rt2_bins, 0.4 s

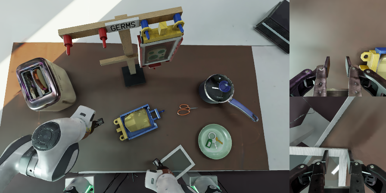R 184 -104 16, -5 -4 -100, 80 60 -6, 36. L 416 250 93, 0 0 -100, 39 -92 0, 36. Camera 470 4 763, 15 -2 -99, 0 -100 2

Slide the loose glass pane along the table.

0 131 131 157 128 128 128 153 128 128 128 128 128 128 153
